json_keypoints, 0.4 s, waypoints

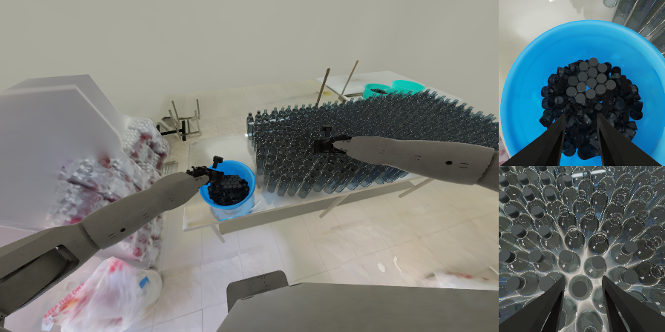R 666 -440 307, 69 -12 -71, -18 -98 -1, 44. L 636 123 218, 50 -29 -81, -52 -85 -1, 35. Base. Head -11 51. Camera 168 46 853, 62 -12 -77, -20 -98 -1
{"right": {"points": [582.7, -425.9, 392.6, 671.8, -408.9, 307.7, 659.9, -471.9, 306.9]}, "left": {"points": [575.9, 158.7, 315.4, 621.9, 100.0, 217.4, 650.4, 146.7, 218.2]}, "base": [0.0, 0.0, 0.000], "head": [-0.197, 0.882]}

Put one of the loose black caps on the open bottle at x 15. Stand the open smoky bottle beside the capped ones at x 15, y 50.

{"right": {"points": [555.9, -481.2, 381.8, 642.5, -472.6, 293.0, 623.9, -535.0, 292.7]}, "left": {"points": [587.3, 153.0, 296.8, 621.4, 98.1, 191.9, 652.1, 144.8, 192.3]}}
